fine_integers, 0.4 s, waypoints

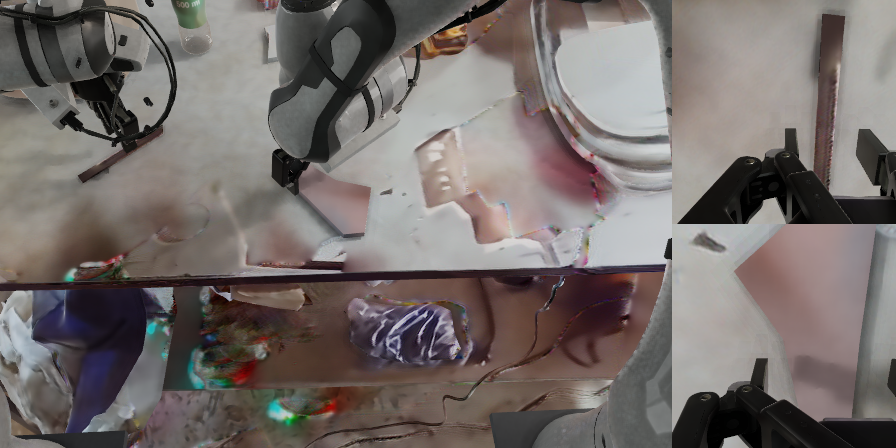R 495 -19 34, -1 -1 -100, -63 78 0, 88. L 580 302 47, -2 0 -100, 76 65 -1, 49. Camera -108 0 833, 54 -5 -84, -5 -100 3
49513,-1883,3414,10379,-29482,131,8815,57962,30175,4730,-13150,-28385,127,4904

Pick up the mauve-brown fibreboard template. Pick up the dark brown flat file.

49941,-1558,1994,10395,-29635,33,8880,59129,30241,2510,-13190,-28520,85,4989
